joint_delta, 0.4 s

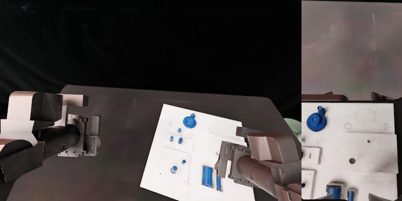R joints 11 77 52 -35 8 20, 288 -206 78, 51 -5 -86, -19 -98 -5, 68. L joints 0 80 69 -44 0 0, 329 250 152, 58 0 -82, 0 -100 0, 74. Camera 192 55 550, 63 0 -78, 4 -100 2

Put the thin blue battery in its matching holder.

R408521651426432320506 L500500500500500500501
